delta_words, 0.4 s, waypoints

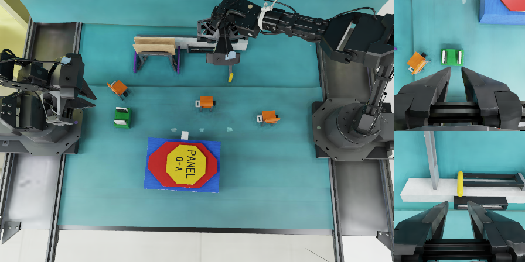R 79 774 476, 2 98 19, -100 2 2, 24. L -261 642 225, 49 87 0, -1 0 -100, 13. Camera 869, 0 97 22, 100 0 0

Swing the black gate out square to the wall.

R left 1 down 24 away 5 tipaway 1 open 1 L close 1
